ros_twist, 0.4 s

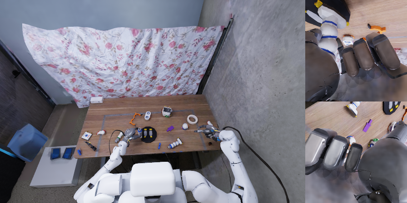R 381 -397 289, 10 75 -65, -52 60 60, 94, tips -57 -103 236, -63 -215 241, -20 -140 138, -1 -142 133, 16 -149 128. L 479 94 108, 15 -47 -87, 95 30 1, 30, tips -84 143 213, -85 187 218, -43 152 124, -25 150 119, -8 162 111. Camera -118 13 1284, 65 -4 -76, -6 -100 1

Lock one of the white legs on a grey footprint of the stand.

right_twist: {linear: {x: 0.000, y: 0.000, z: 0.000}, angular: {x: 0.00, y: 0.00, z: 0.00}}
right_gripper: {position: 0.094}
right_thumb: {thumb_x: 0.000, thumb_y: 0.000, thumb_z: 0.000}
right_index: {index_x: 0.000, index_y: 0.000, index_z: 0.000}
right_middle: {middle_x: 0.000, middle_y: 0.000, middle_z: 0.000}
right_ring: {ring_x: 0.000, ring_y: 0.000, ring_z: 0.000}
right_little: {little_x: 0.000, little_y: 0.000, little_z: 0.000}
left_twist: {linear: {x: 0.049, y: -0.097, z: -0.009}, angular: {x: -0.02, y: -0.02, z: 0.09}}
left_gripper: {position: 0.000}
left_thumb: {thumb_x: 0.000, thumb_y: 0.000, thumb_z: 0.000}
left_index: {index_x: 0.000, index_y: 0.000, index_z: 0.000}
left_middle: {middle_x: 0.000, middle_y: 0.000, middle_z: 0.000}
left_ring: {ring_x: 0.000, ring_y: 0.000, ring_z: 0.000}
left_little: {little_x: 0.000, little_y: 0.000, little_z: 0.000}
